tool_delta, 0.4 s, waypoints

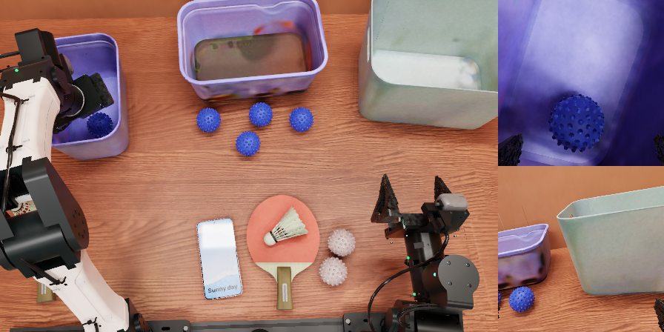R 285 710 231, -3 3 100, 99 16 2, 93. L -334 792 423, -1 94 34, 88 -15 45, 81. Camera 893, 0 94 35, 100 0 0

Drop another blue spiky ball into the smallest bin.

R500500500 L516497491500506499501
